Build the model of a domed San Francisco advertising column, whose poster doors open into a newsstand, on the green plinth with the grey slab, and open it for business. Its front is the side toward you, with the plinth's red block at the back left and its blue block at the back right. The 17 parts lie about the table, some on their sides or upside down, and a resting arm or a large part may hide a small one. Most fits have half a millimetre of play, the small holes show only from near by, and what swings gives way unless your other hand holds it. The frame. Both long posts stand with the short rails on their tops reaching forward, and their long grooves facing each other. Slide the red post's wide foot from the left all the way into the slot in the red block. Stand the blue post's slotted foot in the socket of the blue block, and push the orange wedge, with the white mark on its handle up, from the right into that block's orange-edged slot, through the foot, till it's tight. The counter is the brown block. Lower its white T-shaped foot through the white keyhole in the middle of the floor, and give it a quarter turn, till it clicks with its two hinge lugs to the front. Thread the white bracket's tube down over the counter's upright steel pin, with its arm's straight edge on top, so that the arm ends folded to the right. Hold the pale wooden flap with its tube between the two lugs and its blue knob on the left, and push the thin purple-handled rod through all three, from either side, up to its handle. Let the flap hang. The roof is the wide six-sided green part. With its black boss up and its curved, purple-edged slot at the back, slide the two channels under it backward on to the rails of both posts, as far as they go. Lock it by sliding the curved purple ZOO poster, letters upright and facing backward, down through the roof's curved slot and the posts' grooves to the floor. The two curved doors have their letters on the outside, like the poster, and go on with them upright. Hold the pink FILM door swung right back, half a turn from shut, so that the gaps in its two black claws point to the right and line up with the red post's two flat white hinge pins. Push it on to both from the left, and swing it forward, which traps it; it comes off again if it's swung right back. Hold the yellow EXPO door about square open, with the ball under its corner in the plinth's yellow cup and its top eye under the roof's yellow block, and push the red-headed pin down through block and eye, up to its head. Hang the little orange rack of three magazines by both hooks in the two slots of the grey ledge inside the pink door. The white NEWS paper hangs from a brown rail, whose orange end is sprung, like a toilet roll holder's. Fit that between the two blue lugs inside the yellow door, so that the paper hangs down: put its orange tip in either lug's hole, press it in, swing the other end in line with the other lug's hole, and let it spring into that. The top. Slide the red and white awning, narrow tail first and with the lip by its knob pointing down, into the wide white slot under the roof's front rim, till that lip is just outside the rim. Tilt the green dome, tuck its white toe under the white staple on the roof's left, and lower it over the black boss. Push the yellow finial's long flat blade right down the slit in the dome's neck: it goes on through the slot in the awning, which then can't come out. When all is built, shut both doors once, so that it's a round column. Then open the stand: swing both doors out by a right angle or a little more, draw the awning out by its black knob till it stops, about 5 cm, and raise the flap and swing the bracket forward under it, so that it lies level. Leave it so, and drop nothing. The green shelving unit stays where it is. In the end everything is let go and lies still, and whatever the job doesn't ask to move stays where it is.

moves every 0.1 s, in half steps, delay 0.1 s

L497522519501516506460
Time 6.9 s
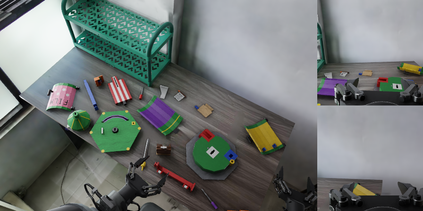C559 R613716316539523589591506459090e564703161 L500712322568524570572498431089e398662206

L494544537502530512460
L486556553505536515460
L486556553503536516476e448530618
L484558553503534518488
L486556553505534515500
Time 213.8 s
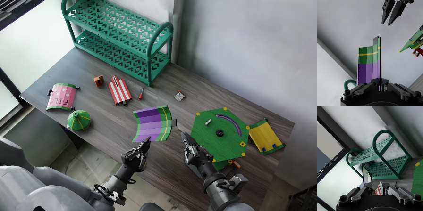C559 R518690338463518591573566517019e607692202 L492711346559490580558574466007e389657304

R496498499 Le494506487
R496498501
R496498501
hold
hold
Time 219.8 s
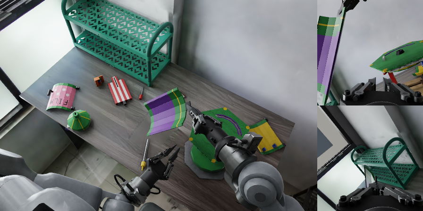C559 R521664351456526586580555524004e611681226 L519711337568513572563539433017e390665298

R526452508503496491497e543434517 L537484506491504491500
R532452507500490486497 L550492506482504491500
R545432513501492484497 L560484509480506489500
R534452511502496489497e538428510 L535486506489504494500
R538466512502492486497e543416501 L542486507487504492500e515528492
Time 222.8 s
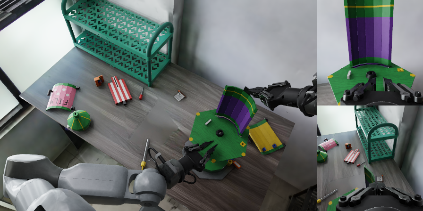C559 R564662359448561560576501565004e627602230 L548707339578523558560501420017e403682299

R505498503
R505500503
R504500501
R504500501
R504500501
R504500501
R504500501
R504500501
hold
R504504501
R506506501500498502497
R506506499
R506506499e498492500
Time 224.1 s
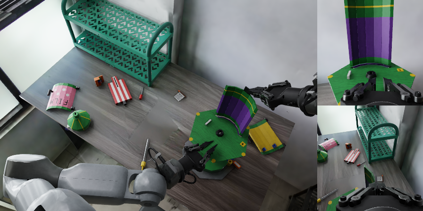C559 R565662359447561560575501566004e626601230 L548707339578523558560501420017e403682299

Re496490501
hold
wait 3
R498500500
R496500501502500498497
hold
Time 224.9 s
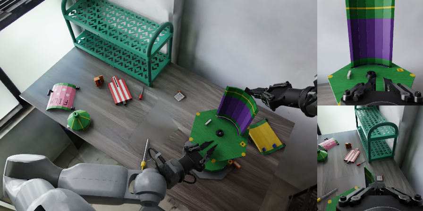C559 R565663359448561560576500565004e626600230 L548707339578523558560501420017e403682299

hold
hold
hold
R502506500
R502512500
R502518500
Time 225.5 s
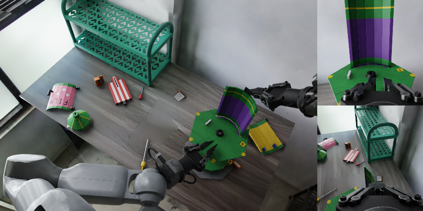C559 R565663360448560560576500565004e626600230 L548707339578523558560501420017e403682299

R502520498
R504520497e496492503
R504518497e494488503
R502516498
R500516500
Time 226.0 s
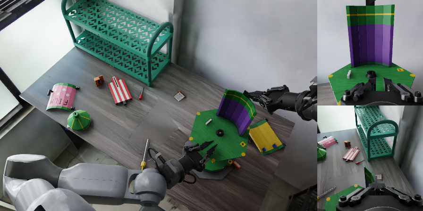C559 R565667359448560560576500565004e625600231 L548707339578523558560501420017e403682299

R500518500
R500520500
R502518500
R502518498
R502518498
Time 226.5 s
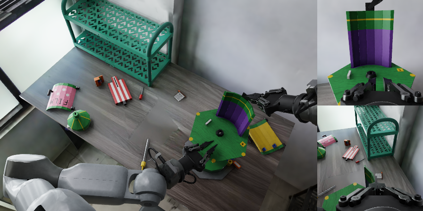C559 R565670359448560560576500566004e626601231 L548707339578523558560501420017e403682299

R502518500
R502512500
R502508500
hold
hold
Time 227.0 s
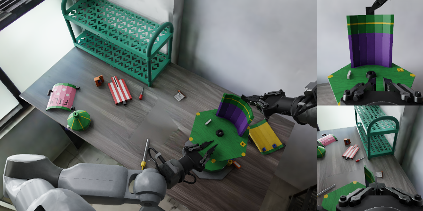C559 R565673359448561560576500566004e626602232 L548707339578523558560501420017e403682299

hold
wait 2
R500518500
R500536500
R500548498
R500548498
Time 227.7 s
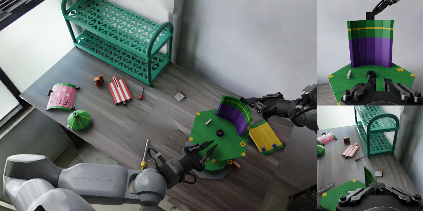C559 R566677359448560560576500565004e626604232 L548707339578523558560501420017e403682299

R498548498
R498548498
R500546498
R502550498e505536507
R500552498e505538507
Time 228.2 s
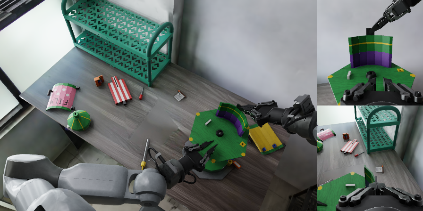C559 R565689359448560560575499566004e627609235 L548707339578523558560501420017e403682299

R500550498
R502548498
R500550498
R500550498
R499546496
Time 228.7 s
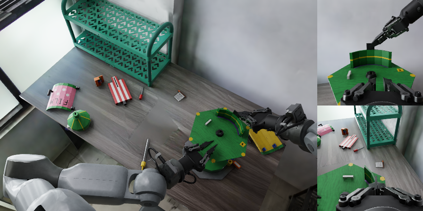C559 R565700360448560561576500565004e627616237 L548707339578523558560501420017e403682299

R499534496
R499530496
R500526498
R499526496e500522502
R499522496e502520502
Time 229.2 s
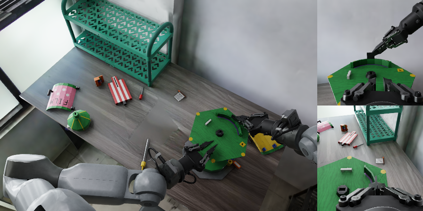C559 R565706360448560561576499566004e627619238 L548707339578523558560501420017e403682299

R499518496
R500516498
R498516498
R498516498
R498510498
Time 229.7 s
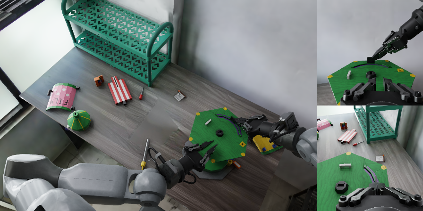C559 R566710359448560561576500565004e627621238 L548707339578523558560501420017e403682299

R498506498
R500504498
R498504498
R498504498
R497504496
R497502496
R500502498
R500504498500498500514
R500504498498498500509
R497502496498500500506
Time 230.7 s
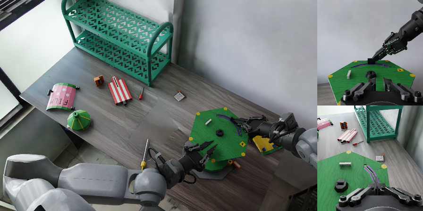C559 R566711359448561560575500566012e627622239 L548707339578523558560501420017e403682299

hold
hold
hold
hold
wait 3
R507492493 L488494528500490500515
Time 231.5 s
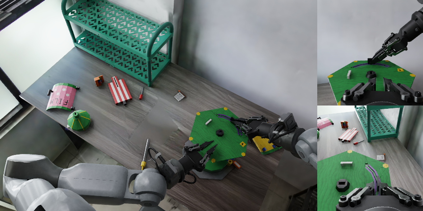C559 R565711359448561560575500566012e627622238 L548707339578523558560501420017e403682299

R514482486 L476486554500482500515
R519478481 L474480567500480498510
R522474476 L474482567502480498500
R526472472 L470486568502480498500
R530468473 L470490566500480498500
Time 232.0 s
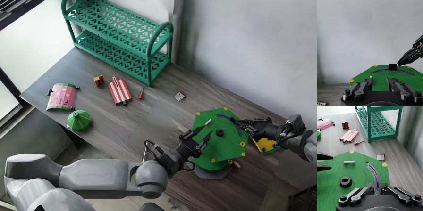C559 R569706355448561560575500566012e629619234 L542704353568523569571501430031e404682299

R519480483 L466496566500478498500e510518488
R509492494 L466506564500478498500e512522484
L461516561500478500500
L459522557500478500500
L458528553498478498500
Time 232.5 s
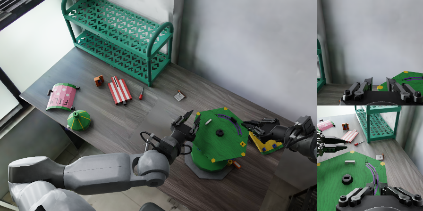C559 R572702352448561560576500565012e630617229 L533704369554522581583500444031e406685298

L458534551498480498500
L455534550500480500500
L451534548498478500500
L451534546498478500500
L448534545498478500500e513522478
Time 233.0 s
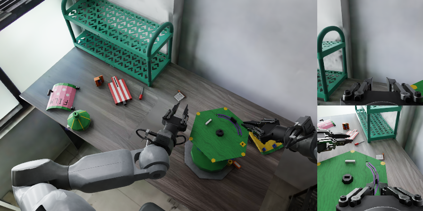C559 R572702352448561560575500566012e630617229 L521712383538522590592499461031e408688296

L448536541498478500500e512522476
L446536539498478498500
L443536536498478498500
L440538532498478500500
L440538530498478500500
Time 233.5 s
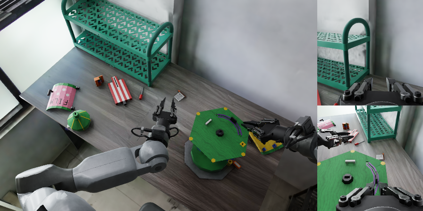C559 R572702352448561560575500566012e630617229 L506720394519523595598498481031e411693292

L440538528498478500500
L439540524498478500500
L439540522496478501500e515520477
L438544518496478501500e516522475
L437546514498478500500
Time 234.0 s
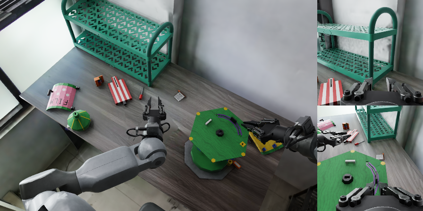C559 R572702352448561560575500566012e630617229 L492728400502525597600498499031e414696289

L439550512498480500500
L444554507496480501500
L446556505496482501500
L450558502498482500500
L447560500498482502500e524520476
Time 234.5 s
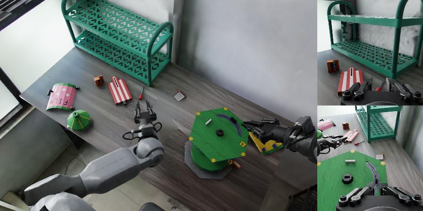C559 R572702352448561560575500566012e630617229 L478740403485526595599498516031e417699286

L451564498496484503500e526522475
L455560497496486501500
L469538497498490500500
L477530498498492500500
L478528500498492500500
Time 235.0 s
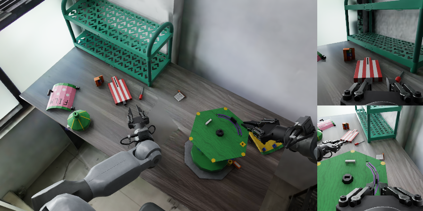C559 R572702352448561560575500566012e630617229 L467753403473528592596500528031e422703282

L480528499498492500500
L484522499500494500500
L488518498500494500500
L490516500e515510490
L494512501500496498500e515508490
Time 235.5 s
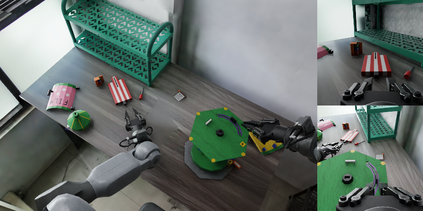C559 R572702352448561560575500566012e630617229 L463758403469528591595500532031e424704282

L489514498
L489516498498496500500
L491516497
L497508496
hold
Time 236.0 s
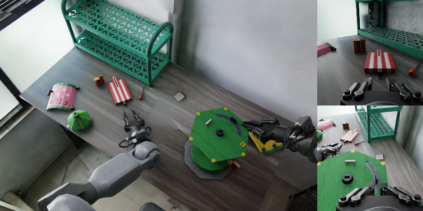C559 R572702352448561560575500566012e630617229 L461761403466529590594501535031e426705281

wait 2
L495510519
L488518536
L482518541500498498500
L487514532
L491510522
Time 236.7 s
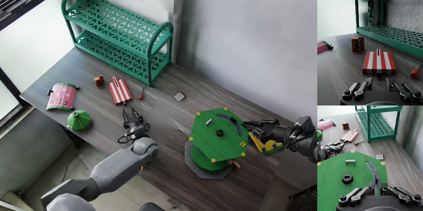C559 R572702352448561560575500566012e630617229 L458764410467530589594500535031e428705284

L493508517
L495508517
L495506517
L494506515
L494506513
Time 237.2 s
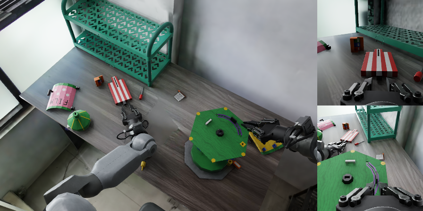C559 R572702352448561560575500566012e630617229 L457766413467530589594500535031e430705287

L496504513
L496504513
L499502506
hold
hold
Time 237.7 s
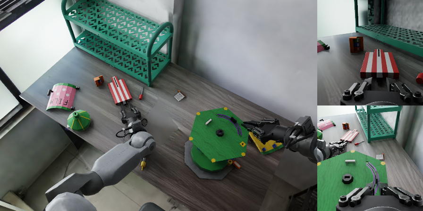C559 R572702352448561560575500566012e630617229 L456767416466530589594500535031e431704288

hold
L502500500500500500469
L500500500500500500469
L500500502500500500480
L500500502500500500489
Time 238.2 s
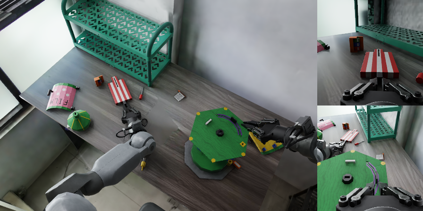C559 R572702352448561560575500566012e630617229 L456767416466530589594500535012e430704288

L500500500500500500489
L502500500500500500489
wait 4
L500460500
L500420500
L499432504
L503474504
L499504496
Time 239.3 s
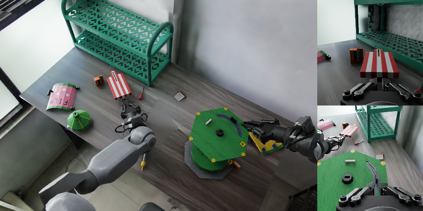C559 R572702352448561560575500566012e630618228 L456756416466530589593499535012e426703287

L497504496
L498504498
L498504498
L498502498
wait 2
R490508473503500504500 L517506477502510498490
R481516446507502507500 L535510456502518498490
R481526432505502507500 L540514447502520498490
R480522428503502508500 L544508448501522496490
R479514431506504509500 L544506446501522496490
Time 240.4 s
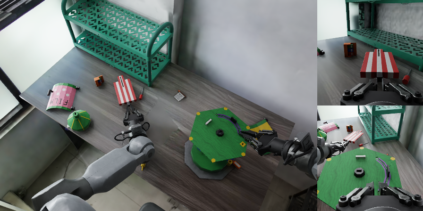C559 R568705341446556563576500565012e633621219 L464759407479530593597496523012e420702281

R479514431508504509500e512534425 L544508444503522495490
R481514430508504509500e510536423 L545504440504522497490
R479506432508504511500 L539502439502522498490
R481504432508504509500 L543500438501522496490e469490460
R481516434505504507500 L536494437503522495490e469488460
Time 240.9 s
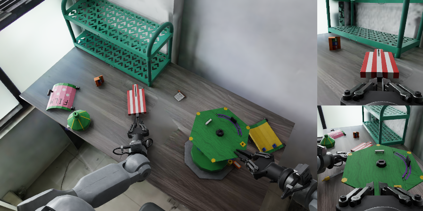C559 R563707326444548568577500564012e635626204 L475760394497528596600493505012e413700275

R481524434506502509500 L534492434503520495490
R481528434506502509500 L532488434502520498490
R484534436503504508500 L534486434502520498490
R482536438503504508500e492528451 L532482434504520497490
R480540438503504508500e493528455 L532482432504520497490
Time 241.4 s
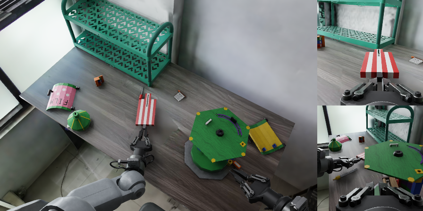C559 R558713311442540571578501562012e634630191 L483757377515526595599490487012e405695267

R490526461 L528478433502520498490
R495512483 L526476433502520498490
L524472433504520497490e468472477
L523472431502518498490e470472477
L518470434502516498490
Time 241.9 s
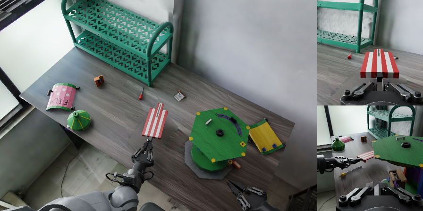C559 R556717305442538573579503561012e633633186 L491751359533523591594488469012e395687263

L520466436504518499490
L520466434504520499490
L518464434502518500490
L516464435502518502490
L516462435502518502490
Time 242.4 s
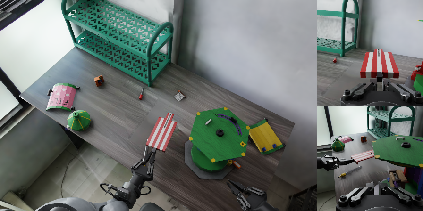C559 R556717305442537573579503561012e633633186 L495743345546520586589490455012e388679261

L514462435502518502490
L514460435502518502490e475460494
L514460435502518502490e475458494
L512460437503518504490
L511464444503518504490
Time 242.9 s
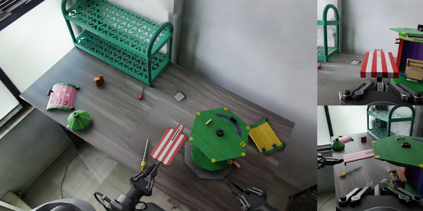C559 R556717305443537573579503561012e633633186 L499734328559519579581493441012e382669261

L509464442501518504490
L509462440501518504490
L508476462500510502490
L507480466501510504490
L504476463503512504490
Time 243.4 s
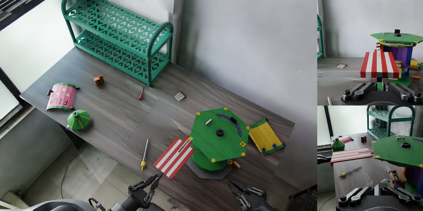C559 R556717305443537573579503561012e633633186 L501726316568520571573496431012e377660265

L505480469500508502490
L504486475500506502490
L504484477500508502490
L502486477500508502490
L503488481500506502490e496486501
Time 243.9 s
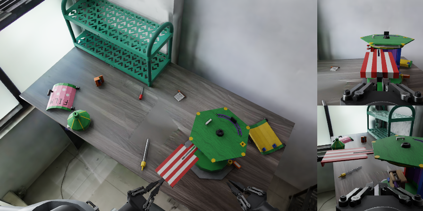C559 R556717305443537573579503561012e633633186 L502721309573521565567499426012e375654267

L502494489
L505492493500502502490
L507490493500504502490
L509488491
L509490491502506502490
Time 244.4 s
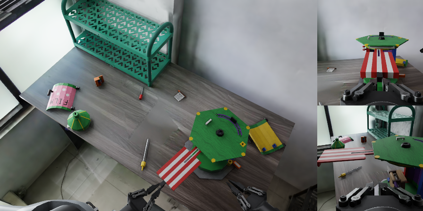C559 R556717305443537573579503561012e633633186 L503719307574522563565500424012e375653268

L507492493
L503496495
hold
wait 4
L505496503
L509492505498500500490
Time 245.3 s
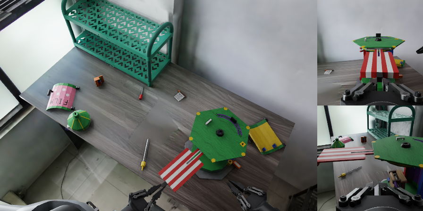C559 R556717305443537573579503561012e633633186 L504718306575523562563501422012e375652269

L507492507
L505494505
L501498504
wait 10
L505500505
L508500511
